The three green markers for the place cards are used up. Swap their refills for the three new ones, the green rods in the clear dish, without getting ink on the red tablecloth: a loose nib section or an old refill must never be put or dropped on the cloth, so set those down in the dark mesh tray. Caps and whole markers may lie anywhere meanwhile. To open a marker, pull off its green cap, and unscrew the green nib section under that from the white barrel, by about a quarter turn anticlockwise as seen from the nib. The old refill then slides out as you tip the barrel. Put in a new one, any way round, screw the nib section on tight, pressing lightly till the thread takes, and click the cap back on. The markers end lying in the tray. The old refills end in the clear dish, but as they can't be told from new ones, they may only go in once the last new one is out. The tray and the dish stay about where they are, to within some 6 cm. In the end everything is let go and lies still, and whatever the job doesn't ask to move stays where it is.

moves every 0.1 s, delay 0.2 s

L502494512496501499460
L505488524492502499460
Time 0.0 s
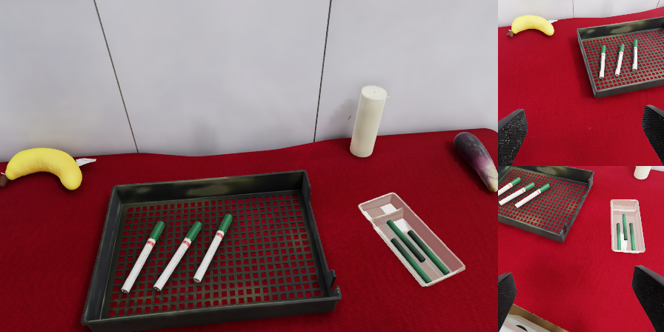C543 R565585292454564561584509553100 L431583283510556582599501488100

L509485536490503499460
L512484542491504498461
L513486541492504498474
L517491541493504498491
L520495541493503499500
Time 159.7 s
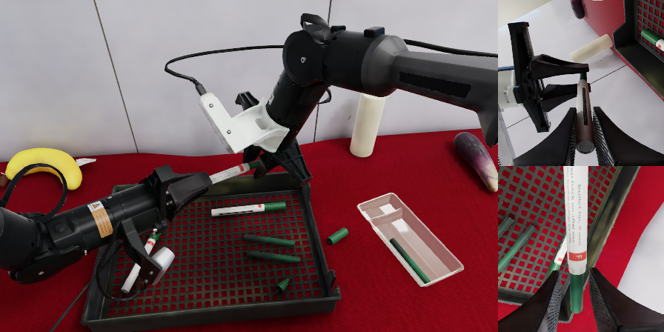C543 R503609365469593518446467577024 L488603353580518558461588527012

R517480496
R521488484499499499500
R522500473499498498500
R519511468498497498500
R511519468497495495500
R505523470497493493500
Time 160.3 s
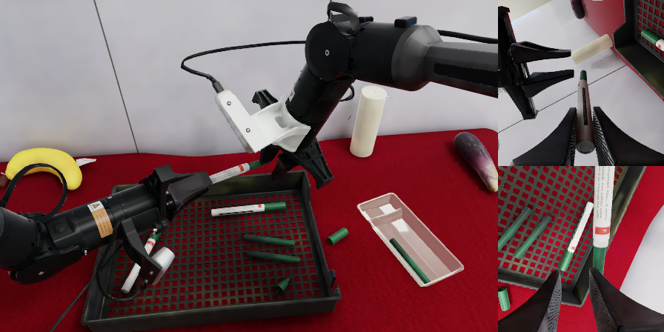C543 R512607358472595516445471578024 L488603353580518558461588527012

R502526469496492491500
R502528469496490489500
R503529469496490489500
R504531469496490489500
R505534472495491488500
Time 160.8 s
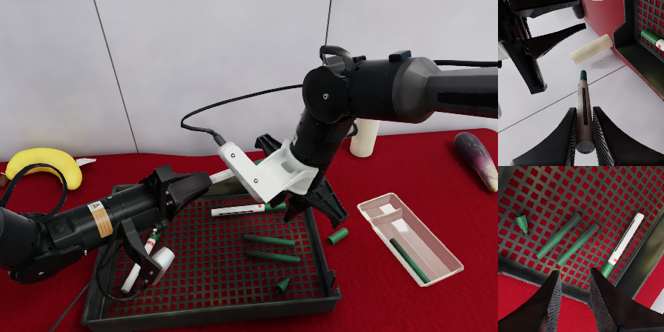C543 R514617346482598508434482573024 L488603353580518558461588527012

R504533478495492489500
R502529483496493490500
R503525485496494492500
R502518488497496494500
R502516491498497495500
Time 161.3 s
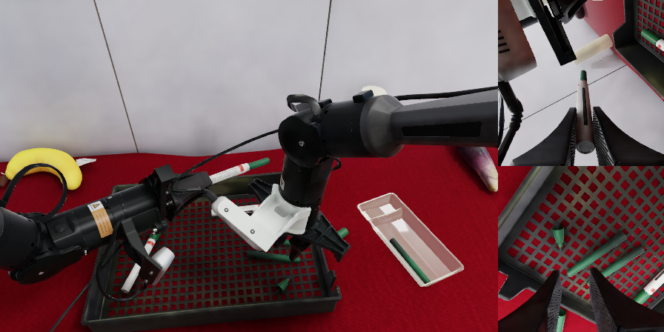C543 R516629338495600501426496567024 L488603353580518558461588527012

R501514493498497496500
R501514494498497496500
R500513495498497496500
R500511496499498497500
R499510497499498497500
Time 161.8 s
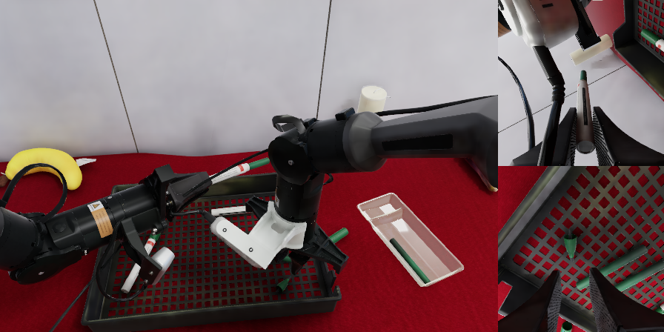C543 R516634336500600498424501565024 L488603353580518558461588527012

R499509498499498497500
R498507498499498498500
R498503498
R498501497
R498500497
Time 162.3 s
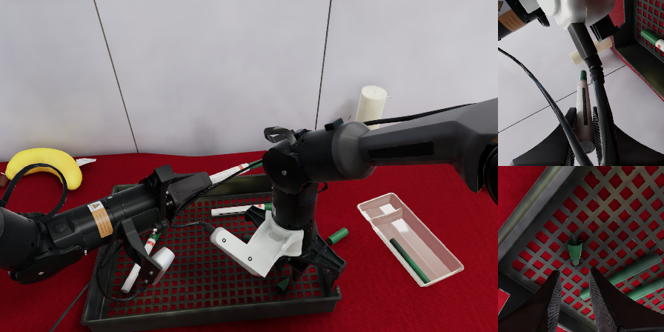C543 R517638336503600497423504564024 L488603353580518558461588527012

R498501497
R499501497
R499501498
hold
hold
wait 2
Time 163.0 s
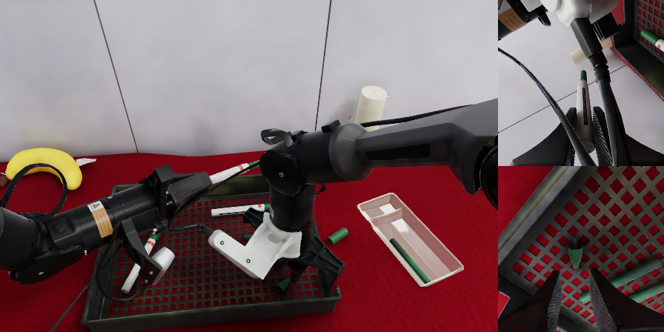C543 R516638335504600497422505563024 L488603353580518558461588527013

R499502499
R498505499
R497508499
R497510499
R497510501
R498510501
R499509501
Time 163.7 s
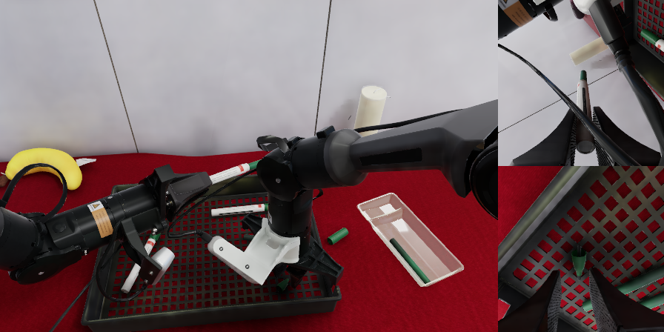C543 R516640334505600495422507562024 L488603353580518558461588527013

R500509500
R500510500
R501510499
R501507499
R501504500
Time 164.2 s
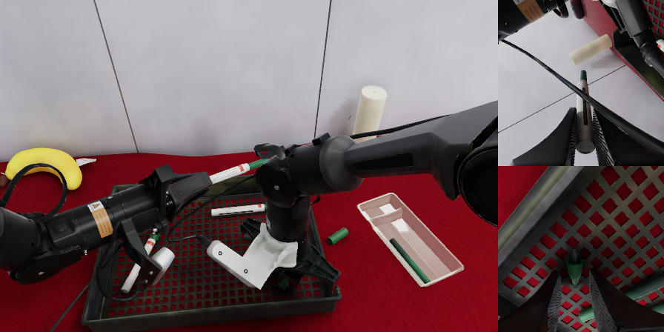C543 R515643335505600496422506562024 L488603353580518558461588527013

R501503500501501500477
R501503500501501500477
R500502500501501500491
R500502499500500500492
R500502499500500500492
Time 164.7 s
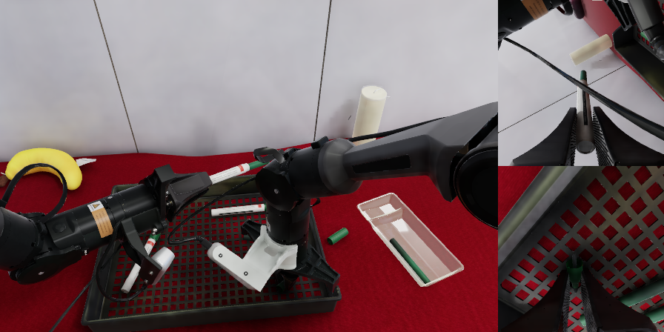C543 R516644335505600496422506563009 L488603353580518558461588527013

R500502499500500500492
R500502500
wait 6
R500489500 L500500500482497487490
R500476499 L500500500465494474490
R501463503502501503492 L500500500456493466490
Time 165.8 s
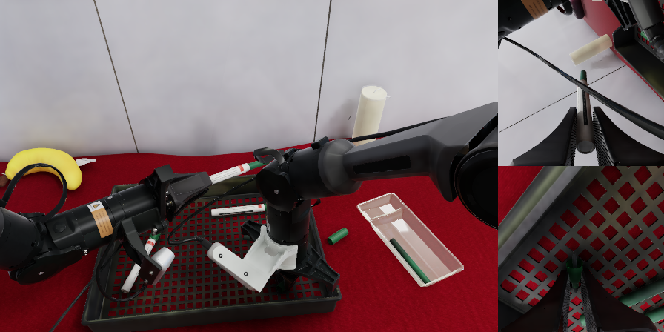C543 R516644335505600497422506563009 L488603353580518558462589525013

R500451509505502506492 L501499500455493466490
R499451511505503507492 L501499500462494471490
R502457519505505508492 L500499500464494472490
R504462528505507508492 L500500500464494472490
R504464533506508509492 L501500500464494473490
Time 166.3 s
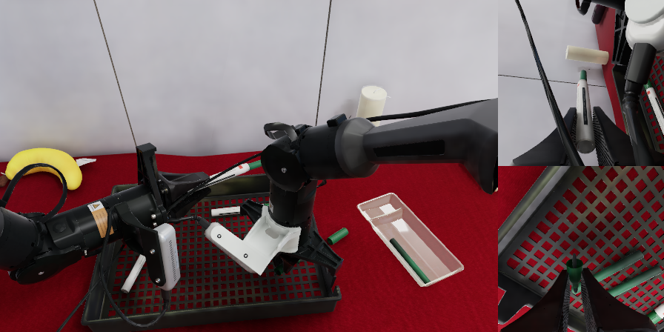C543 R515632338499600502423498564009 L488603353580516557504594467013

R504464537506508509492 L501500500464494472490
R503465539506508509492 L501500500463494471490
R503467539506508509492 L501500499464494472490
R503468539506508508492 L501500499463494471490
R504470539506507508492 L501500499462494471490
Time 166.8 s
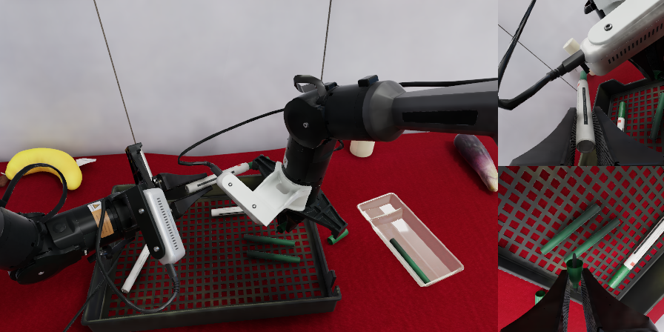C543 R516623353489599512432484572009 L488603353580515558540558429013

R504473537506506507492 L501500499463494472490
R504475534505506506492 L501500499465494473490
R504478529504505506492 L501500499469495476490
R503479524504504505492 L501500499473496479490
R503481519503503504492 L501500499478497482490
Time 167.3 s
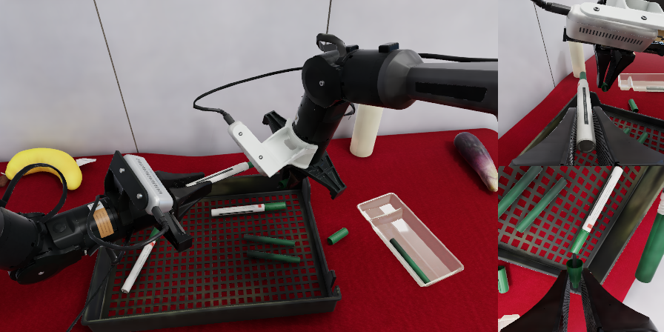C543 R518616367484597520440474576009 L488603354580513559558506419013

R502482516503502504492 L501500499482497486490
R502485510502502503492 L501500499489498491490
R498486506 L501500499487498489490
R495486504 L501500499484498487490
R493485503 L501500498481497485490
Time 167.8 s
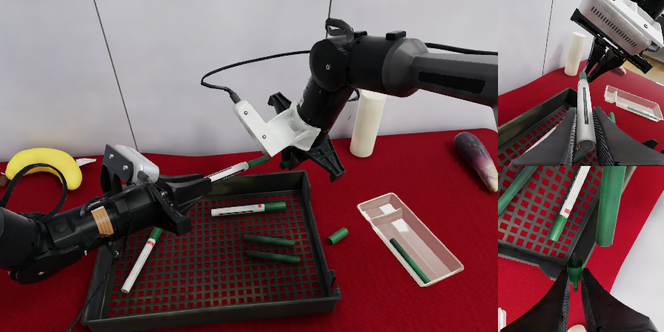C543 R518614373481595525444469577009 L488603354579513559561474425013

R492485501 L501500499481497485490
R491485500500501502492 L502500498481497485490
R492486500 L502500498483497486490
R495487500 L501500498471495478490
R498488499 L502500498459494468490
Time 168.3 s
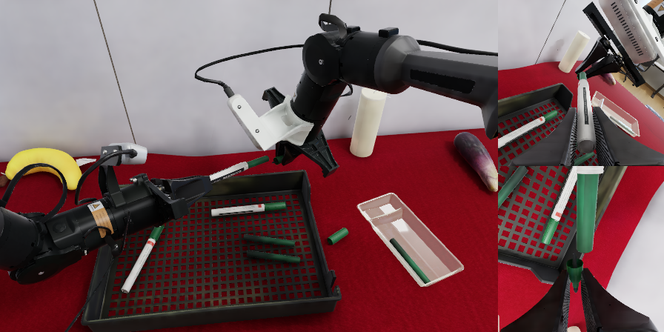C543 R515612375480595525445468577009 L488603354579513560556443440013

R499488499 L502500498450492461490
R500488499 L502500498447491459490
R500488499 L502500498464494472490
R500490499 L502500498481497485490
R499491500 L502500498494500495490
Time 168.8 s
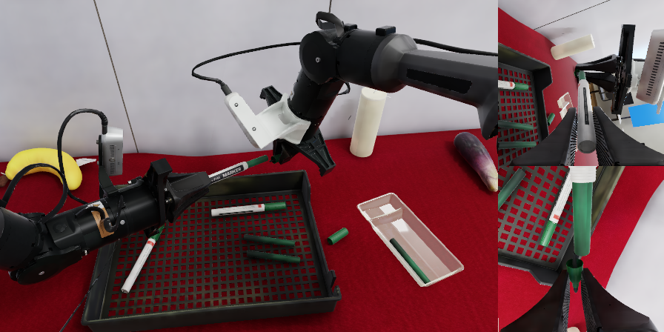C543 R515612375480595525445468577009 L488603354577514562527404488013

R499493500 L502500498
R499495500 L502500498
R499497500 L502500498
L502500498
L501500498
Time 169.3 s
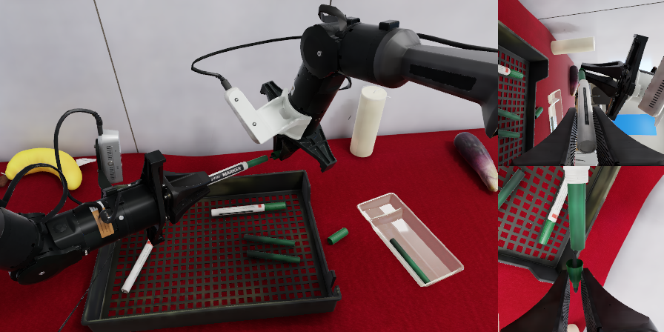C543 R515609375480595525445468577009 L488603354577514562519402499013

L501500498
hold
hold
hold
hold
R494499496
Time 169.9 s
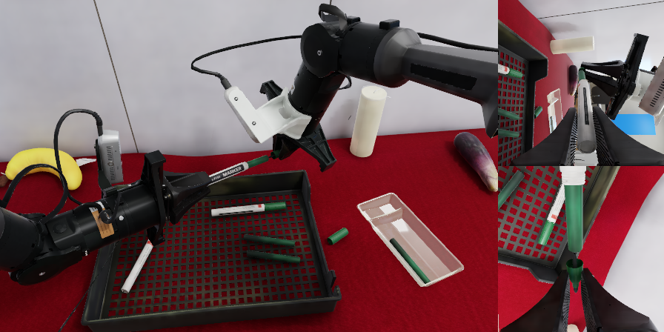C543 R515609375479595525445467577009 L488603353577514562518402499013

R487497492500501501492
R481496487
R480496485
R487497489
R490498491
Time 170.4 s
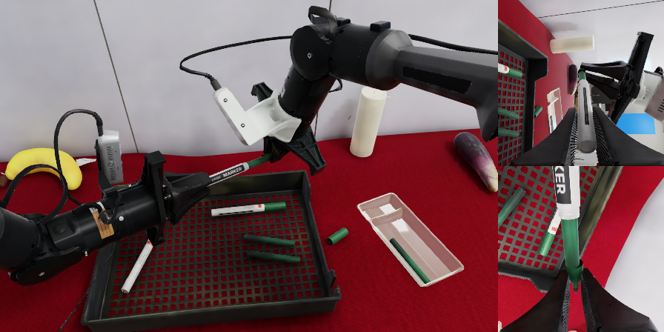C543 R509608371478594525447467578009 L488603353577514562518402499013

R492499492
R493499492
R494499494
R492499494
R491499494
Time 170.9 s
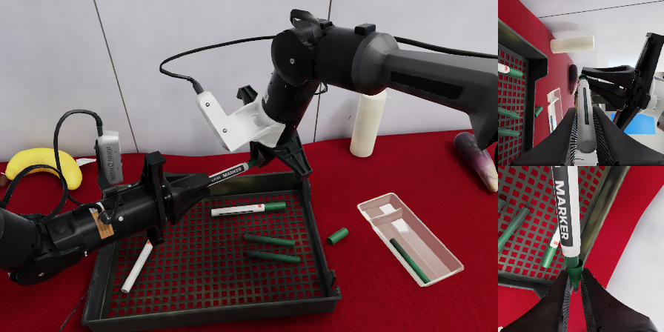C543 R505607368479594525447467578009 L488603353577514562518402499013

R492499496
R492499496
R491499495
R491499496
R492499496
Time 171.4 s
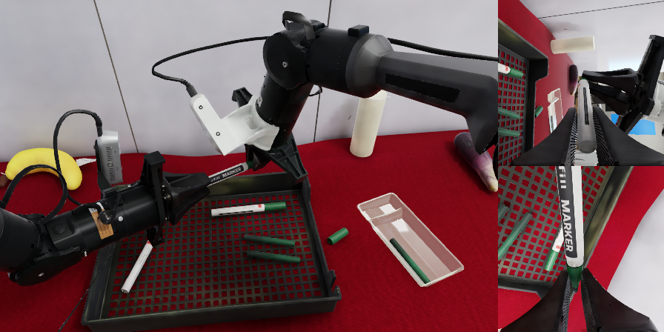C543 R504607366480595525447468579009 L488603353577514562518402500013

R491499496 L501499500517503513490
R491499496 L501499500534505525490
R492499496 L501500500546508535490
R492499496 L501500500551509538490
R493499496 L501499500552509539490
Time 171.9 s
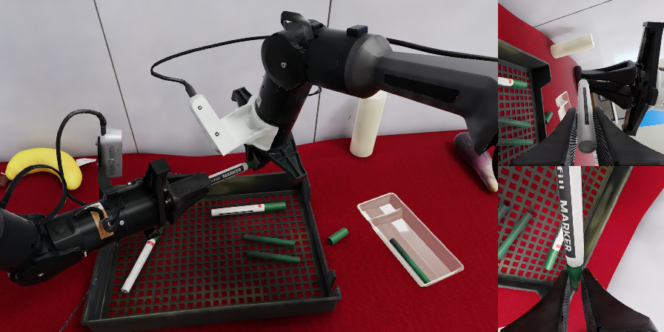C543 R504607366481595526447468578009 L488603353578513562533408478013

R493499497 L501499500552509539490
R494499497501499500492 L501500500552509539490
R494499497 L502500500552509539490
R496500497 L502500500552509539490
R498500498500500501492 L502499500552509539490
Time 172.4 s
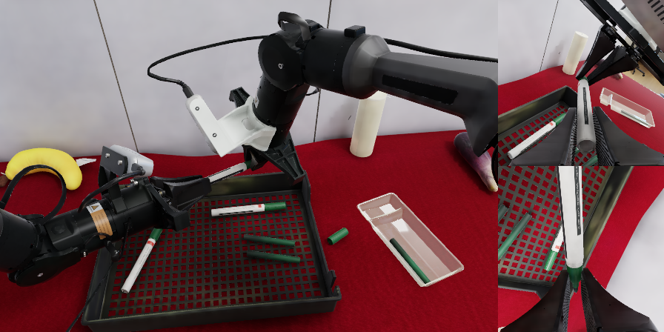C543 R503606365481595527446467578009 L488603353579513560561482423013

L502499500552509539490
L502499500552509539490
R499501500 L502499501552509539490
L502499501551509539490
R500501500499501501492 L502499500552510539490
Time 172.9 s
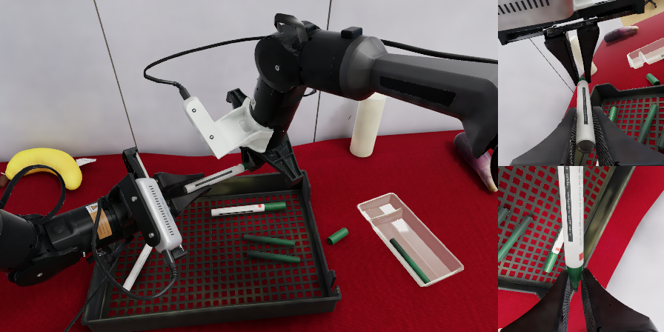C543 R502606365481595527446467578009 L487603353580515558535567435013

L503500500552510540490
L503500500553510540490
L503500500553510541490
R501502499 L503500500556510543490
R501502499 L504500500556510543490
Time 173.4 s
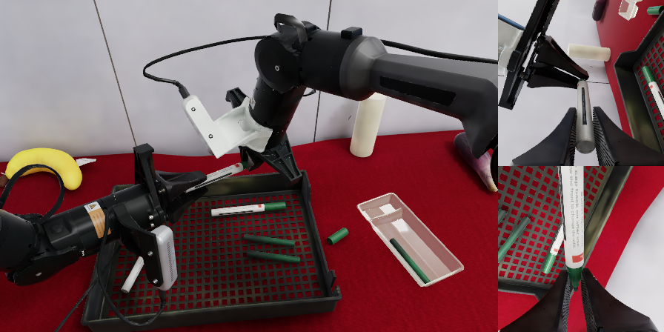C543 R502606365480594527447466578009 L487603354580516558490599486013

R501502499 L504500500538507530490
R501501499 L504500500521505517490
L504500499509503508490
L504500500505502505490
L504500500504502504490
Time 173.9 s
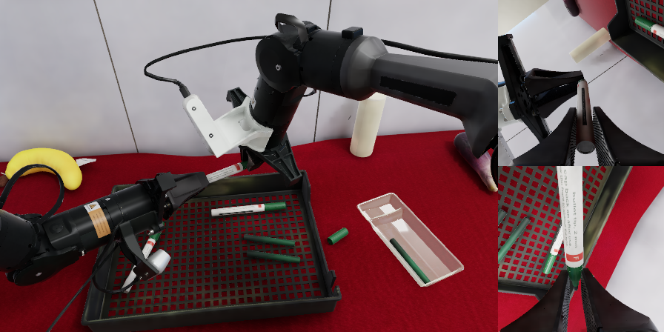C543 R502606365480594527447467578009 L487603354579518559454580537013

L504500500504501504490
L503500500503501503490
L502500500
hold
hold
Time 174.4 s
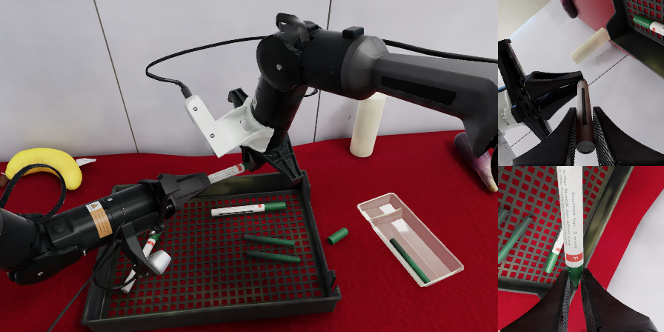C543 R503607365481595526447467579009 L488603353579518559451577541013

hold
R498500499500500501518
R498500500500500501518
R498500500500500501513
R506500507 L496500502497498498490
R511501511502502499500 L494500503497498498490
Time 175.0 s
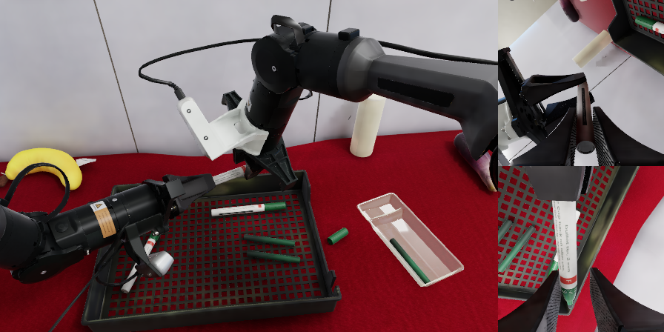C543 R499607362478595524447468578026 L490603353580519557451575545013

R510501510502501499500 L495500502497498498490
R508500507 L495500502
R516499511 L497500501
R524498514 L498500501
R533503511499500497500
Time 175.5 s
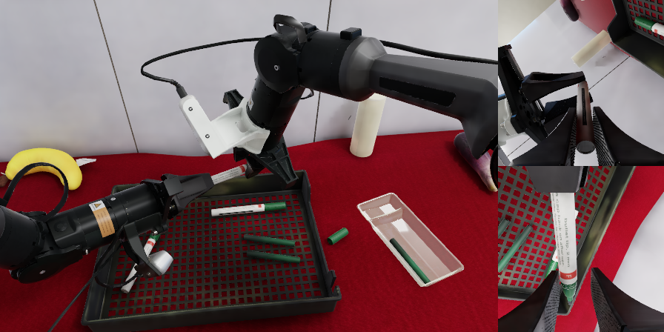C543 R501607364478594525448467579026 L489603353580519558451576542013

R539508505497500496500
R527507500497500497500
R525511494496499496500
R526515489495499495500
R527517487494499495500
